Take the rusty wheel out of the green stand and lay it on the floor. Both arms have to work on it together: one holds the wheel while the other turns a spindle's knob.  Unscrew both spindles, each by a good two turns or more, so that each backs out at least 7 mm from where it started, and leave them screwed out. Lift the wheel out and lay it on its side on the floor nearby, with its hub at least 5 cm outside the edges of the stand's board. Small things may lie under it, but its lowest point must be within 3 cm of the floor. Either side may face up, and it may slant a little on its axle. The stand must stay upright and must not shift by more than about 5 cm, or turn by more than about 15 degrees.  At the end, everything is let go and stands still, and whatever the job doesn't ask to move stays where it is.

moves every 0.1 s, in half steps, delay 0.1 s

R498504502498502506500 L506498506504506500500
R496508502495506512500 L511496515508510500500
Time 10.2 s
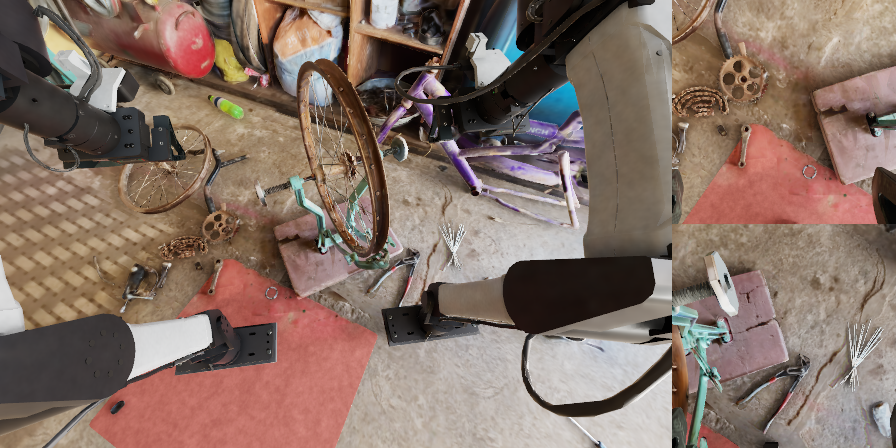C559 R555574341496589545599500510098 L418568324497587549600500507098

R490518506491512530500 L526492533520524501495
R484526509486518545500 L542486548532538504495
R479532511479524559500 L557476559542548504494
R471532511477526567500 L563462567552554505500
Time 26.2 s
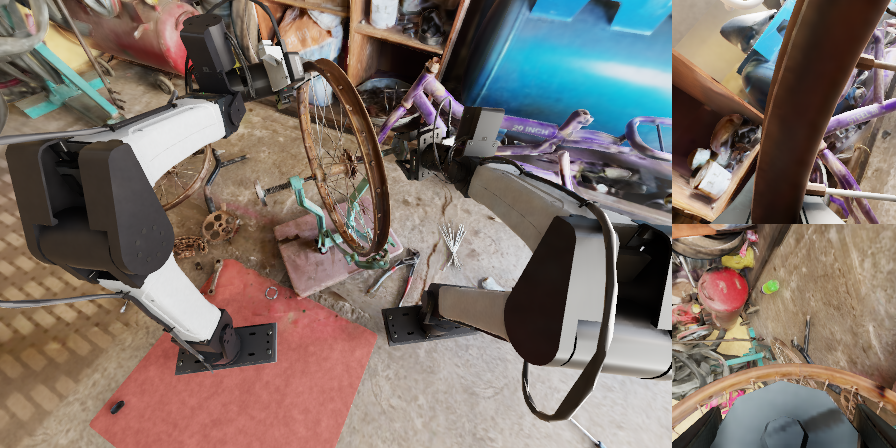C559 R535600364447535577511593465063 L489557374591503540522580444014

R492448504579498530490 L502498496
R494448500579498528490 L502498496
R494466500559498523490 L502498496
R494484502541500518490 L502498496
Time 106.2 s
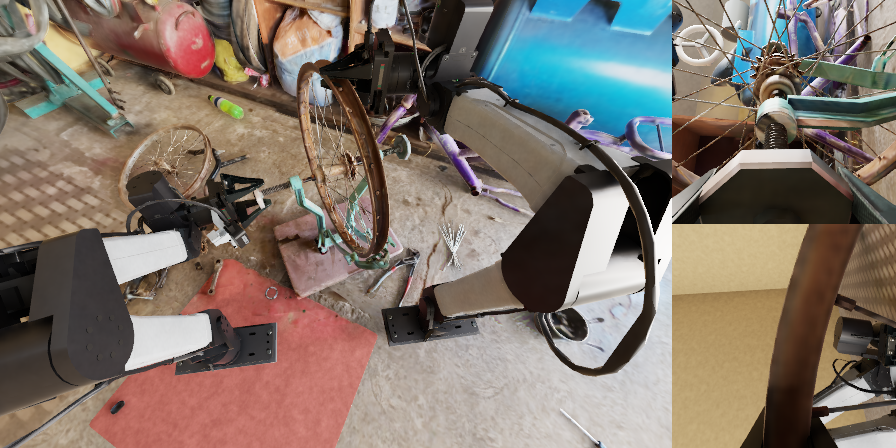C559 R489547343400501495502600494015 L459596326593504537505598479059

L498502504355496437490
L498502502353496437490
L500502502353496437490
L500502502353496435490
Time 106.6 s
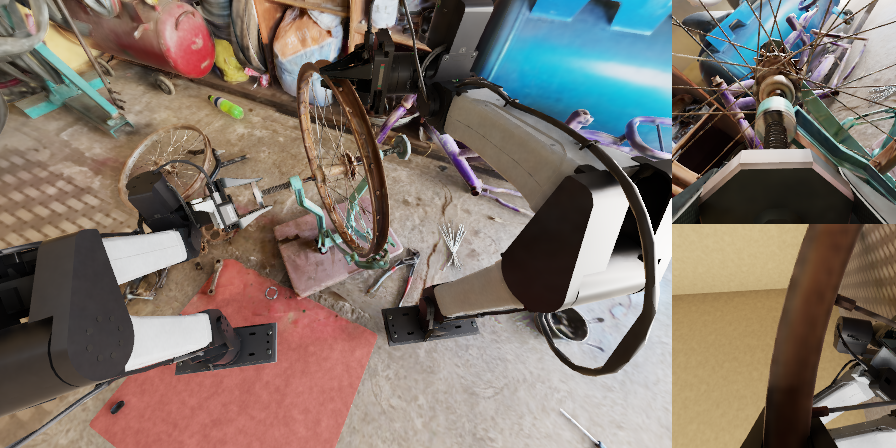C559 R489547343400501495502600494015 L459596326593502536528558424059

L500502502351496435490
L500502502353496435490
L500502504357496437490
L500502504359496439490
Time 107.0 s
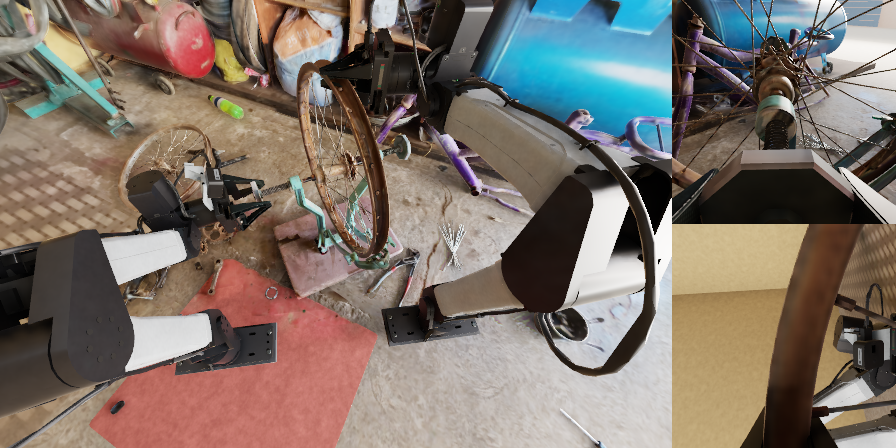C559 R489547343400501495502600494015 L459596326593500536535483408059

L500502504361496439490
L500502504359496439490
L500502504357496439490
L500502504359496439490
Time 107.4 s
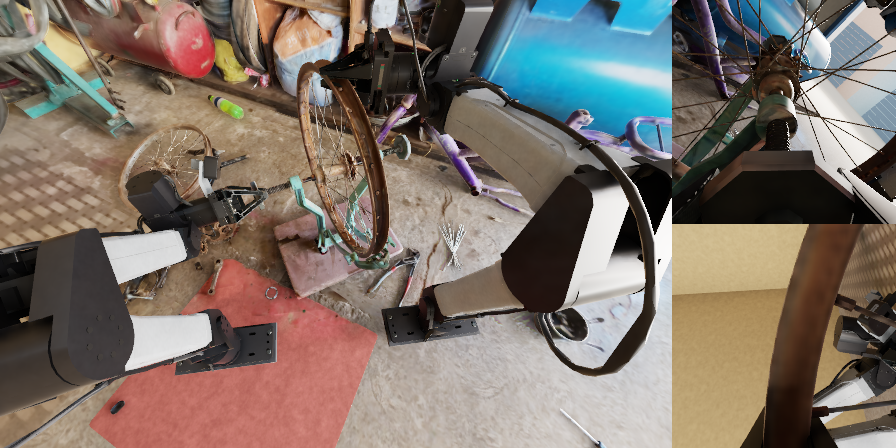C559 R489547343400501495502600494015 L459597326593499537522422442059

L500502504357496439490
L500502504355496437490
L500502504355496437490
L500502504394496455490
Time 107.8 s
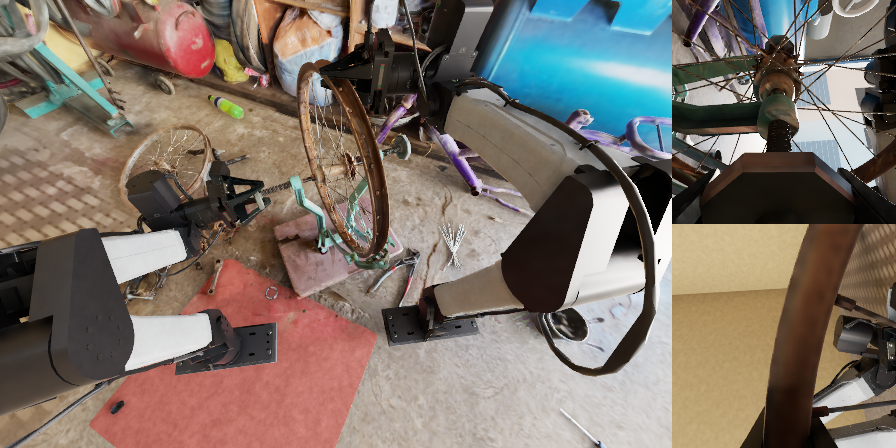C559 R489547343400501495502600494015 L459597326592498539495400507059

L500502504435496473490
L498502504471496487527
L496502504488496495527
L490502498498492500520
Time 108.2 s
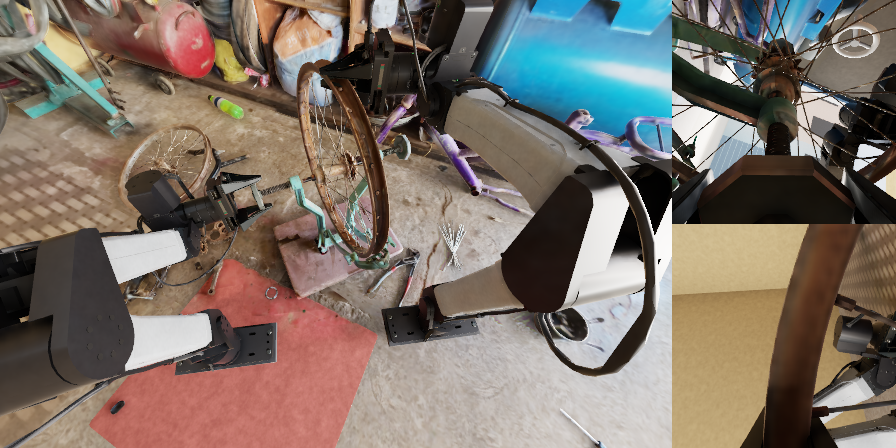C559 R489547343400501495502600494015 L459597327591499541484407534085

L486504491502488502500
L475502479506478504500
L468502466510470506500
L464502456510462508505
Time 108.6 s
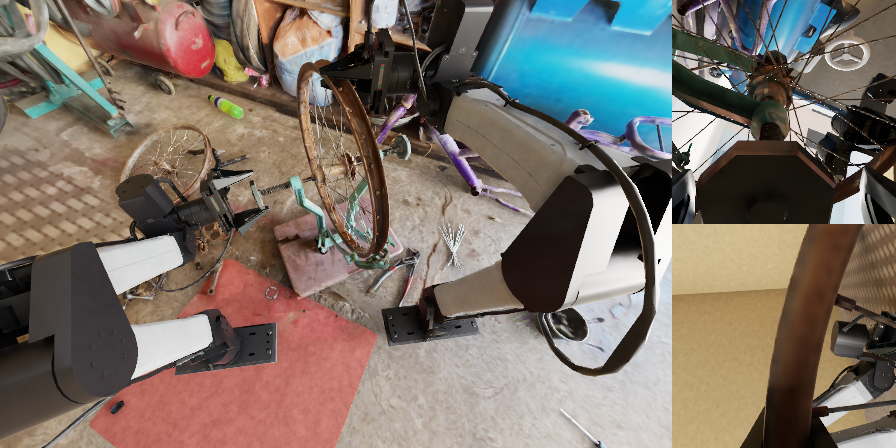C559 R489547343400501495502600494015 L454596325586499551482407530086

L464504452510458510505
L470506451506460508500
L474514451502460506500
L480524453494464500500
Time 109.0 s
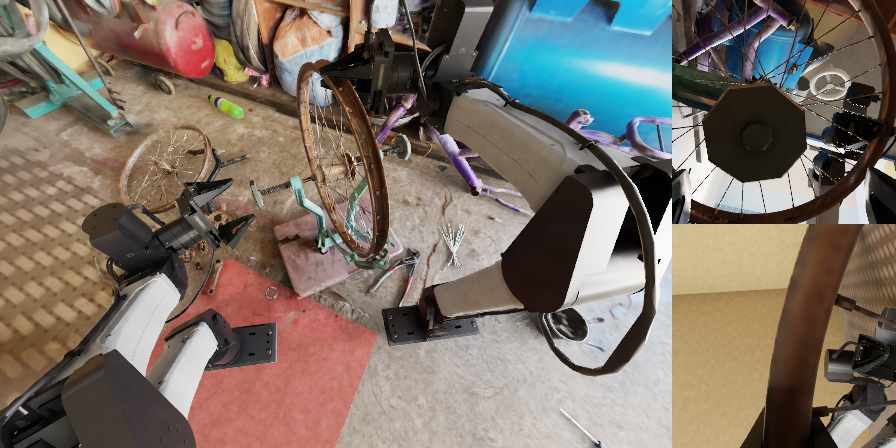C559 R489547343400501495502600494015 L449592316572499569482403517090

L482528453490466498500
L486530457488470495500
L488534459486472491500
L496536468487478489500
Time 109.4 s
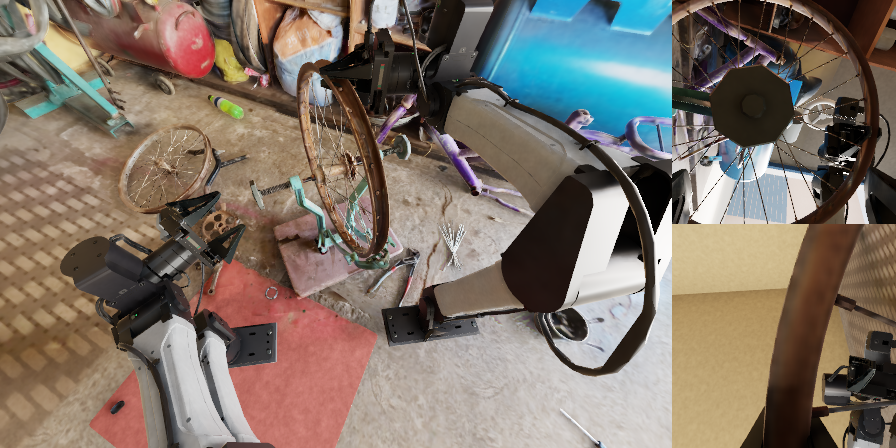C559 R489547343400501495502600494015 L446592308557500582483402511090

L499536474488484489500
L505532484488494489500
L502528492490500492500
L504522496494504494500
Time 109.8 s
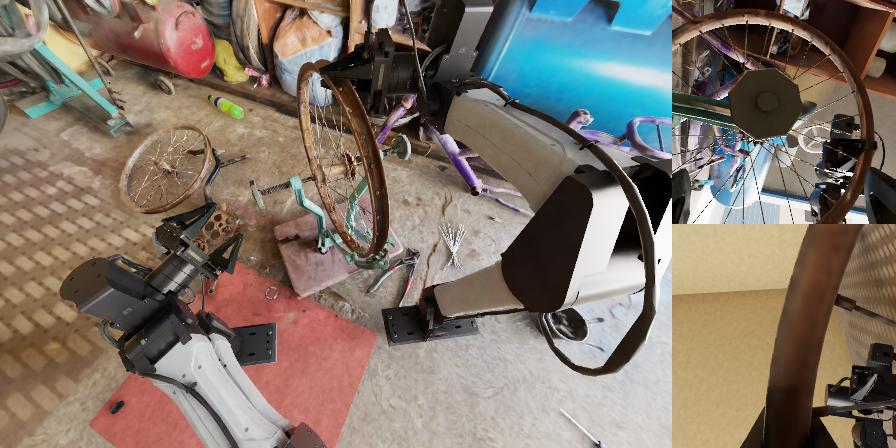C559 R489547343400501495502600494015 L445594305550501587479403514090

L504512498
L506508498
L506508498
L506506498
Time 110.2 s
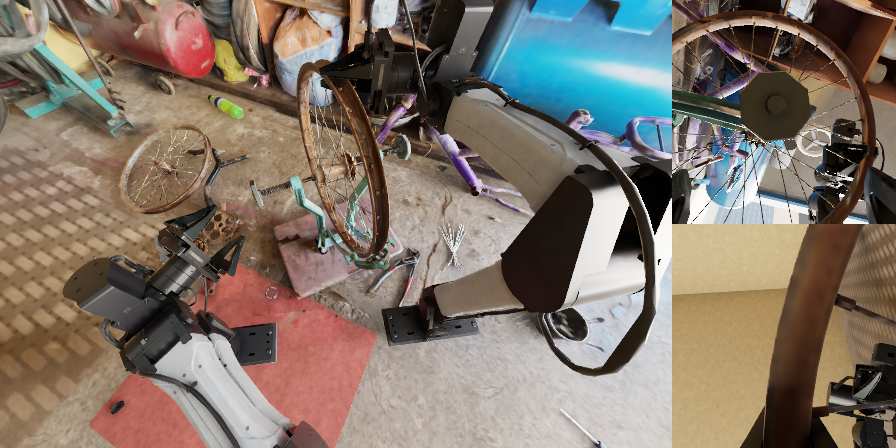C559 R489547343400501495502600494015 L445596305549502587477404515090

L504502498
hold
hold
hold
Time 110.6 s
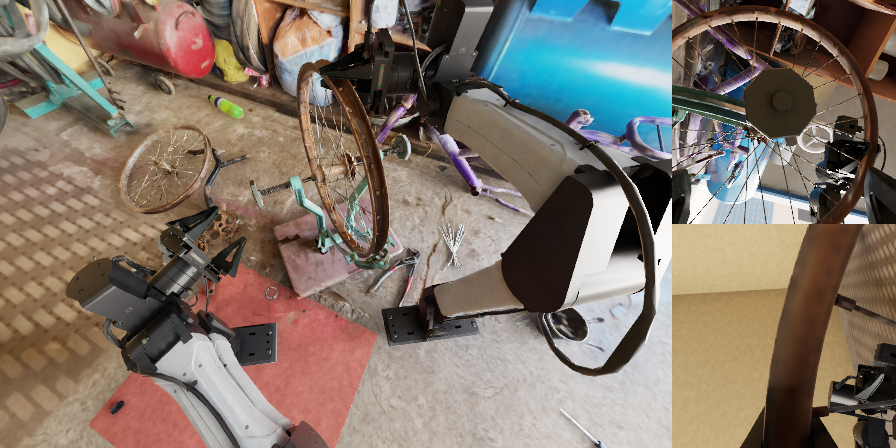C559 R489547343400501495502600494015 L446596305551502586478404515090

hold
hold
R500486500
R500474500
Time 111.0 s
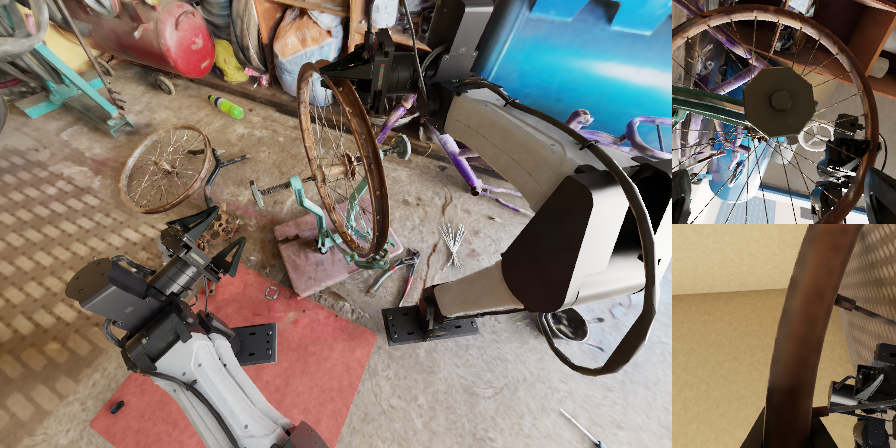C559 R489547343400501495502600494015 L445596305551501586478403515090

R500448498
R500424496
R500404496504498500490
R500400496
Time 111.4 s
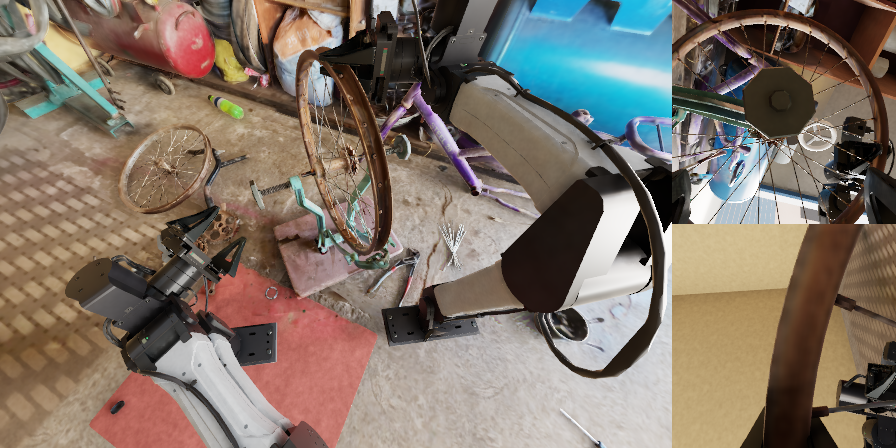C559 R489538342400501495501600496015 L445596305551501586478403515090

R498422500
R498452508490498496490
R495494520484498495490
R493520528482498495490
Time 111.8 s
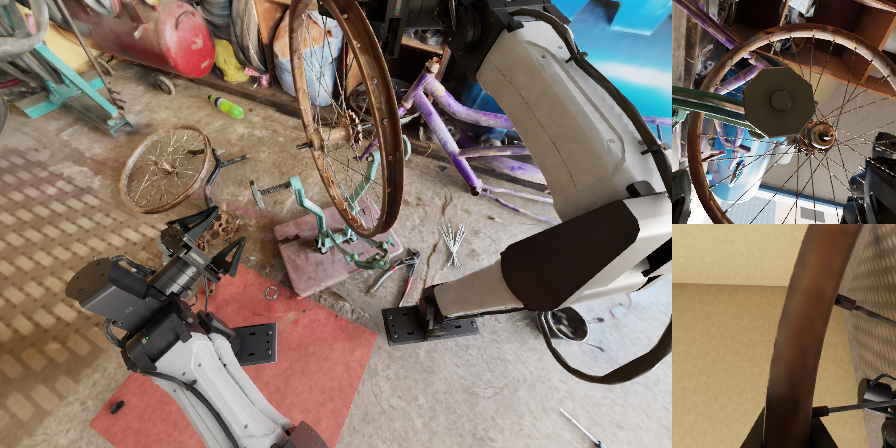C559 R490522339400501494501600502015 L445596305551501586478403515090

R493534528484498495490
R495530528488498497490
R495522524492498498490
R495516520
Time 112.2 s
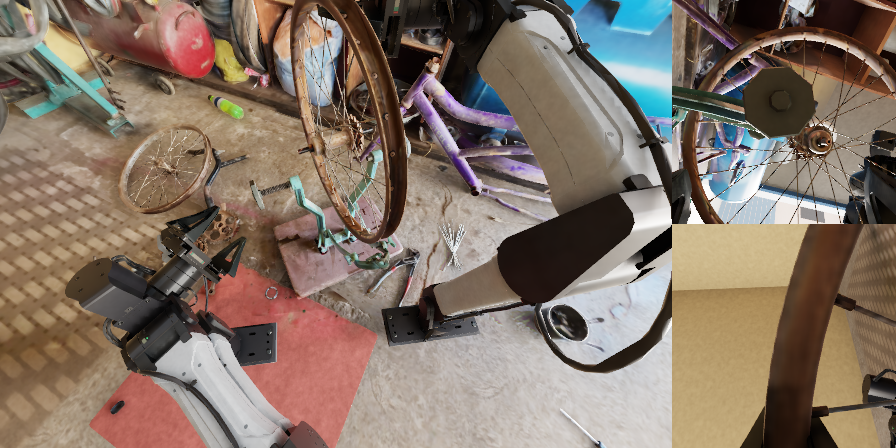C559 R490524340400502494502600496015 L445596305551501586478403515090

R495512516
R498506510
hold
R500492494
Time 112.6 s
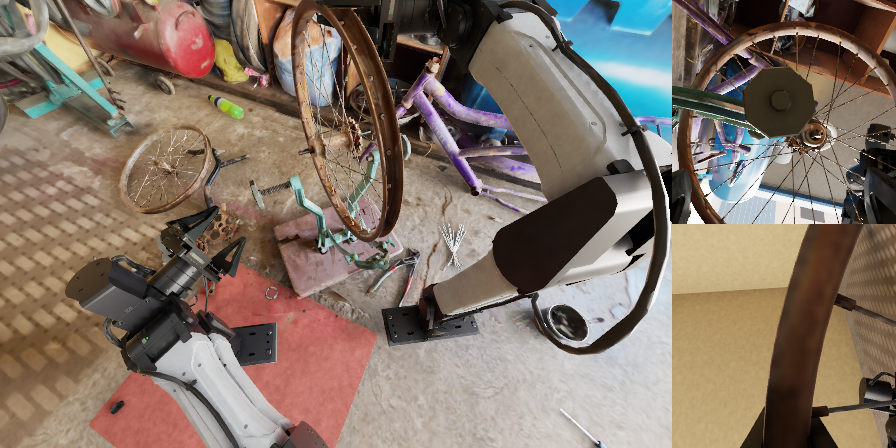C559 R489527343400503494503600494015 L445596305551501586478403515090

R500492494
R500496494
R500500496
hold
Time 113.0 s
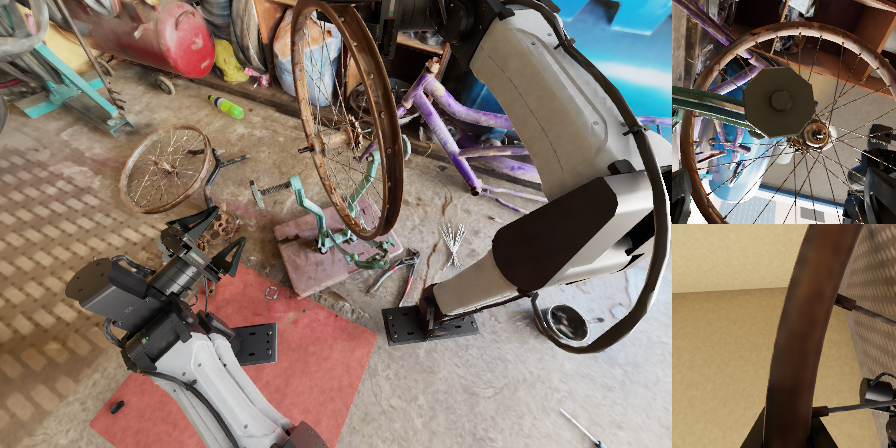C559 R489526343400503494503600495015 L445596305551501586478403515090

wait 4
R504486496500502502490
R508470496502506502490
R518428491504516504490
R529390487510524506490
R539356480513532511490
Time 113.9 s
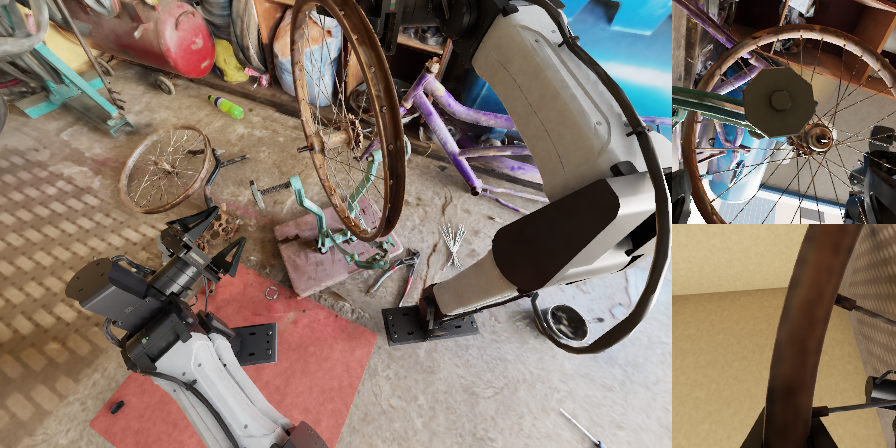C559 R489520342400502496502600494015 L445596305551501586478403515090

R551346482513540513490
R561354487509546514490
R569360489505548516490
R584378494501554516490
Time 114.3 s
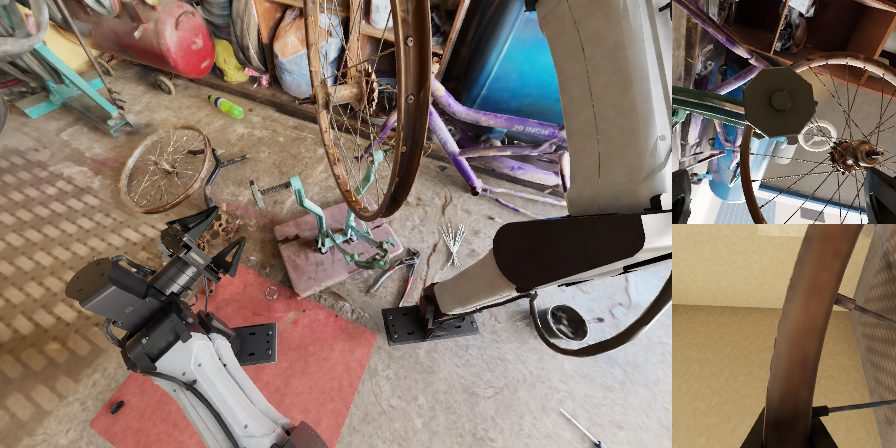C559 R498495336401496510497600505015 L445596305551501586478403515090

R596392501499558516490
R609422513495564512490
R617446522493568512490
R620482540488570509490
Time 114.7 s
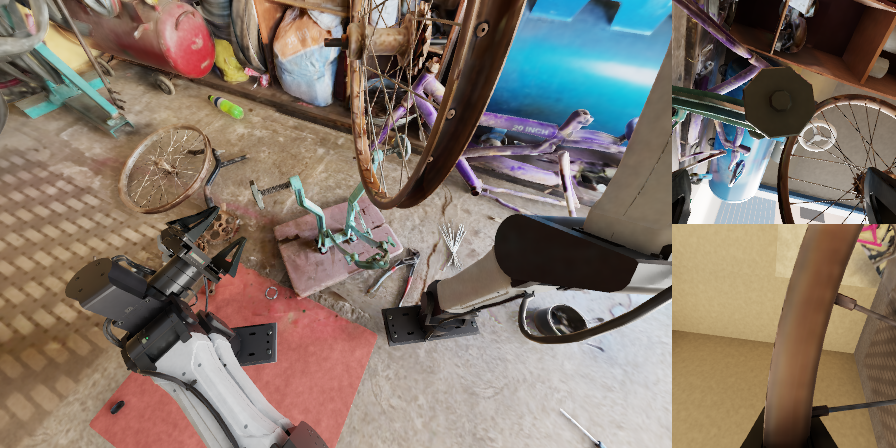C559 R513478326406492533496599514015 L445596305551501586478404515090

R624508554482568507490
R629534558480564505490
R631550556482562499490
R635576569484556497490
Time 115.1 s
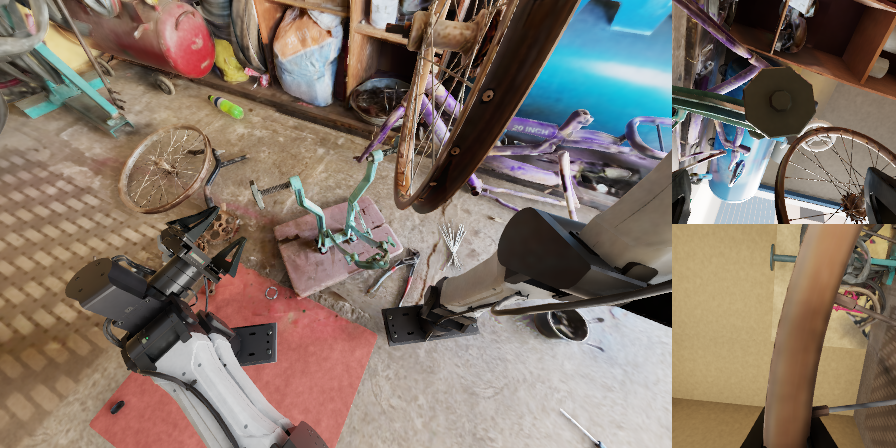C559 R530479328421495561499600506015 L445596305551501586478404515090

R638592577484550495490
R638608583484544493490
R638614579486538491490
R635624575487532489490
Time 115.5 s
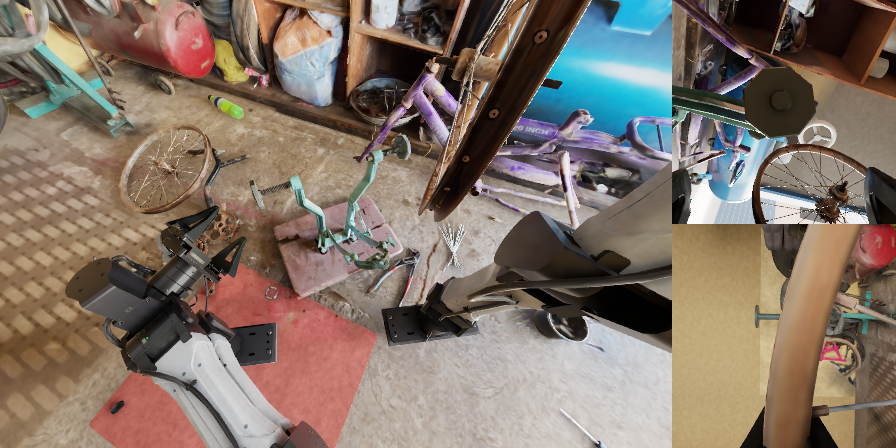C559 R548491335436502577502600499015 L445596305551501586478404515090

R637630569487530489490
R629630556489526487490
R624630546489520485490
R618632538491514486490
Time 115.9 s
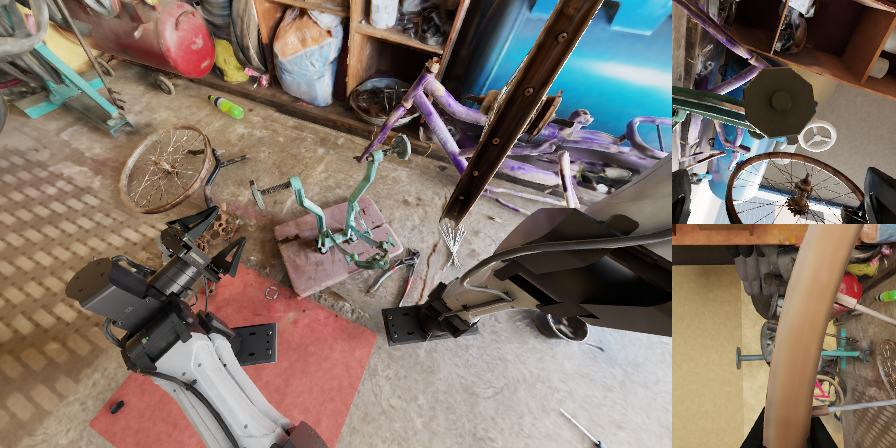C559 R567509343450511586505599491015 L445596305551501586478404515090

R615632530493510488490
R611636519492506490490
R606636511494504494490
R598632503498502496490
